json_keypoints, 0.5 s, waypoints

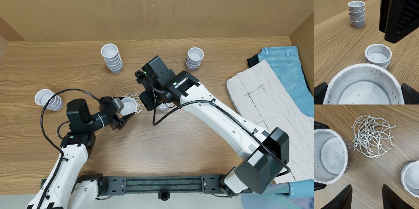R 312 60 188, 16 43 -89, 63 -74 -24, 31. L 293 140 164, 55 -75 -36, -81 -59 -3, 75. Camera 75 32 801, 33 -2 -94, -2 -100 1
{"right": {"points": [292.1, 8.7, 294.8, 295.7, 79.1, 194.4, 328.1, 41.5, 182.2]}, "left": {"points": [226.8, 229.9, 207.3, 254.9, 112.3, 162.3, 331.7, 167.9, 164.9]}}

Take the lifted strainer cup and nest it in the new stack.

{"right": {"points": [290.6, 6.9, 298.2, 295.4, 78.5, 198.6, 328.3, 40.0, 186.1]}, "left": {"points": [212.8, 198.6, 194.3, 246.0, 85.2, 149.1, 310.6, 132.6, 148.6]}}
